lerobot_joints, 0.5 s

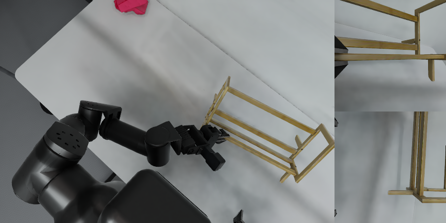R joints 55 -8 -24 -134 -9 24 30, 246 -330 144, 77 22 -60, 27 -96 -1, 107. L joints -17 27 -66 -125 -35 56 -25, 393 -53 189, 62 -51 -59, -74 -14 -66, 11. Camera 174 48 1052, 17 15 -98, 66 -75 0
{"right_j1.pos": 55.2, "right_j2.pos": -8.3, "right_j3.pos": -24.3, "right_j4.pos": -134.0, "right_j5.pos": -8.7, "right_j6.pos": 24.2, "right_j7.pos": 29.8, "right_grip.pos": 100, "left_j1.pos": -17.4, "left_j2.pos": 27.4, "left_j3.pos": -65.7, "left_j4.pos": -124.7, "left_j5.pos": -35.4, "left_j6.pos": 55.9, "left_j7.pos": -25.3, "left_grip.pos": 11}

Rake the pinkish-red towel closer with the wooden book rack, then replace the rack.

{"right_j1.pos": 55.2, "right_j2.pos": -8.3, "right_j3.pos": -24.3, "right_j4.pos": -134.0, "right_j5.pos": -8.7, "right_j6.pos": 24.2, "right_j7.pos": 29.8, "right_grip.pos": 100, "left_j1.pos": -10.1, "left_j2.pos": 30.9, "left_j3.pos": -62.4, "left_j4.pos": -135.1, "left_j5.pos": -40.6, "left_j6.pos": 70.5, "left_j7.pos": -22.6, "left_grip.pos": 0}
